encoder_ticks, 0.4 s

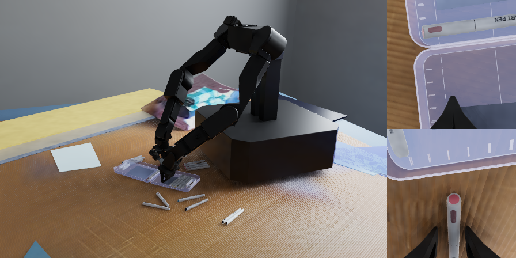R joints -48 8 111 -39 -85 -6 42, 420 -107 15, 0 0 -100, 58 -81 0, 29. L joints 33 -4 -33 25 -4 -29 -21, 483 96 15, 30 -30 -90, -79 -61 -6, 0. Camera 908 1682 881, -32 -88 -34, -94 35 0
1506,2137,3315,1609,1086,1984,2522,29,2423,2003,1677,2334,2003,1713,1812,0

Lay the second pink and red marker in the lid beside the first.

1478,2158,3308,1591,1082,1983,2536,60,2423,2006,1678,2327,2004,1712,1799,0
